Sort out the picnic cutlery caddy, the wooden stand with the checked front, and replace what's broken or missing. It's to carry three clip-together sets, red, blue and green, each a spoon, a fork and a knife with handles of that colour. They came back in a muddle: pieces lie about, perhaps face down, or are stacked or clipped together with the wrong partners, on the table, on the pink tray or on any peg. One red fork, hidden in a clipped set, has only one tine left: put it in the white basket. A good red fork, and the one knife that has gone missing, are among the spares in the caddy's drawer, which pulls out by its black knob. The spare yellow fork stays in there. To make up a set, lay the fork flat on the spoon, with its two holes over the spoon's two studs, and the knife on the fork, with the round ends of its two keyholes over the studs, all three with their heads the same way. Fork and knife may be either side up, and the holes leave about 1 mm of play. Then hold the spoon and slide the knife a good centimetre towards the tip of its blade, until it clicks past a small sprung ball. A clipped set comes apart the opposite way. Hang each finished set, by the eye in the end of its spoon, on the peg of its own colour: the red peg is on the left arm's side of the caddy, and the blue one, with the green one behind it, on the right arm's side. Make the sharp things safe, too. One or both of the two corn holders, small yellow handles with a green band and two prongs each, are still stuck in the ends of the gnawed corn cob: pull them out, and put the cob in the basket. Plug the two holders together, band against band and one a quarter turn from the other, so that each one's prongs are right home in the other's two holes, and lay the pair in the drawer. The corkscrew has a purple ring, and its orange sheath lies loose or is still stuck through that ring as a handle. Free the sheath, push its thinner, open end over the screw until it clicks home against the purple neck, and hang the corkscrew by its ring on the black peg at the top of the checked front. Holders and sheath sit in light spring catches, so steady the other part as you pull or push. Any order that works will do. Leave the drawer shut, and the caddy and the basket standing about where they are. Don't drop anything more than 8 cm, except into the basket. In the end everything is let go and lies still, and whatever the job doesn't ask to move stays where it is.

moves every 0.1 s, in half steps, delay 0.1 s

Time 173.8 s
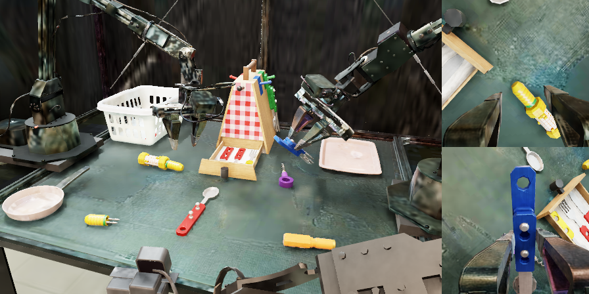C523 R540578439430571488451466580021 L477586457494597479412484455043

R507506562480522514490 L497502495496578484500
R503500569482522516490 L520504509506552491500
R502498575481522520490 L547508524518530494500
R503498571483520518490 L557512527519520497500
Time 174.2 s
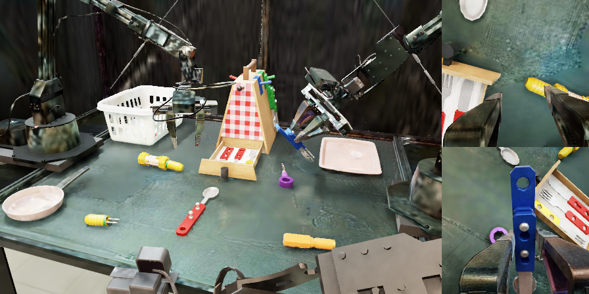C523 R541577450423563491464469588021 L479585459494599484400493495043

R504498573483522518490 L561516530521520497500
R504496575481522520490 L566516533525522498500
R505498571483520518490 L561516530523520498500
R506496576482522520490 L563516530523520498500
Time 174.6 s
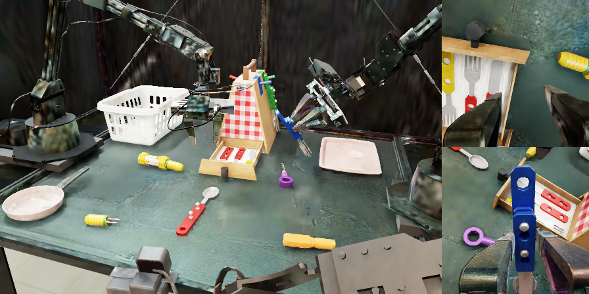C523 R543575462415553497480473594021 L490586465496600499400496506043

R505498580482522520490 L566514531523522498500
R504498573485520519490 L561514528521520497500
R506498576484520521490 L563512528521520497500
R507498578482522522490 L568514534524522496500
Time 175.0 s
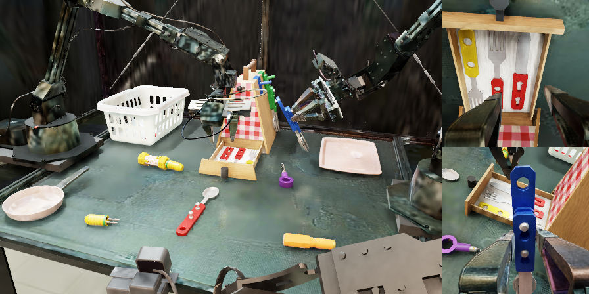C523 R544573475409542505496480598021 L503587472500599515402497518043

R508498574484520521490 L563512528523520498500
R508496576484522521490 L540528520513510499500
R508496582482524522490 L519542515504504501500
R506500574482520520490 L510542511
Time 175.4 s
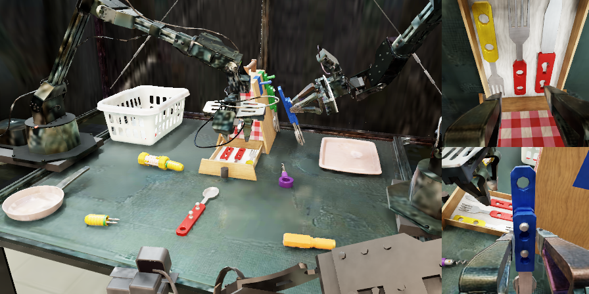C523 R545571486407533513509486599021 L510590476503597525403496526043

R507500570485518519490 L504528509
R505500563487518517490 L498518508
R506500557488516515490 L497516505
R506502549488514514490 L495516505
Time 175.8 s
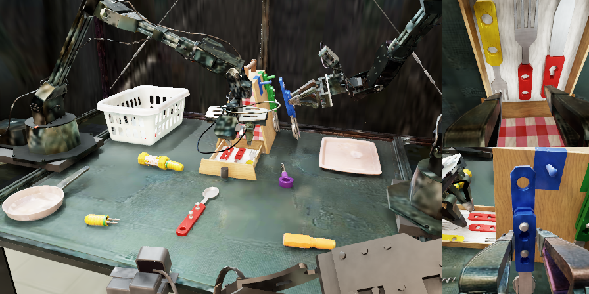C523 R546569497406525522521494598021 L511592477504597525404498526043

R505504538491510512490 L495514503
R496510526494506509490 L495514505
R487512519495502505490 L495510503
R482514514 L496506501
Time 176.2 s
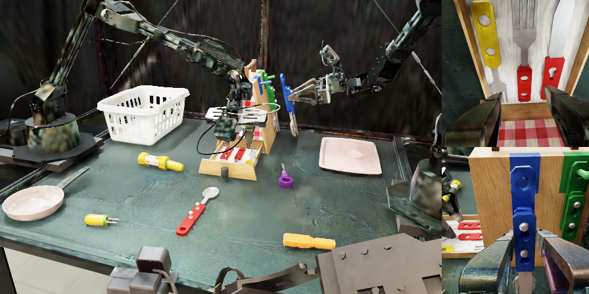C523 R547568502406521526526498596021 L511593477503597525404497526043

R477516509
R478516507
R478514507
R482512508
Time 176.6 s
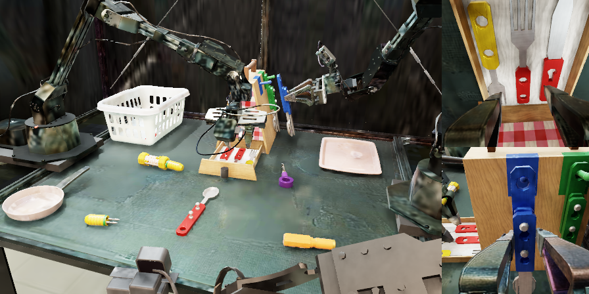C523 R545569503406521526527499596021 L511594477503597524404496526043

R486512505
R491512504
R493510504
R493512504
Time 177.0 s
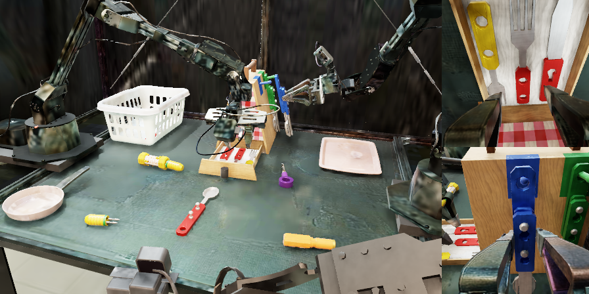C523 R543569503406521526527499596021 L511594477503597524404496526043

R493512504
R495508503
R498504501
R498500500
